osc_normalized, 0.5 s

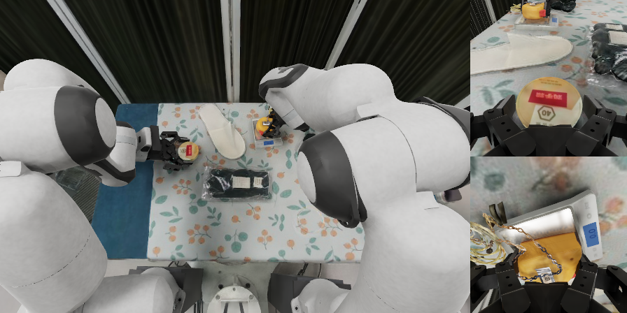R 582 -76 36, 7 42 -91, -98 18 0, 62. L 464 207 20, 22 -82 -52, -97 -26 -1, 85. Camera 86 17 859, 40 2 -91, 6 -100 0

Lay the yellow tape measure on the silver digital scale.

[0.002, 0.000, 0.000, 0.004, -0.004, 0.000, -0.99, 0.000, 0.000, 0.000, 0.000, 0.000, 0.000, -1.00]
